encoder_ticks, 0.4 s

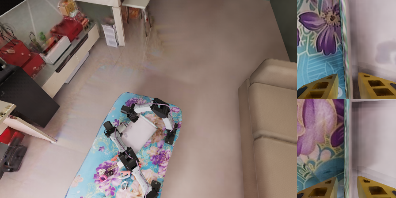R joints 3 109 70 -42 6 112, 370 -245 25, 16 -9 -98, -93 33 -18, 21. L joints -33 143 124 -57 16 76, 426 -81 22, 4 -36 -93, -93 33 -16, 23. Camera 32 241 1269, 19 -50 -84, -94 -35 0
2085,3286,2841,1567,2111,3326,21,1671,3677,3455,1403,2232,2911,23

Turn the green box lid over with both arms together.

2085,3286,2841,1568,2111,3326,0,1671,3671,3449,1410,2236,2908,0
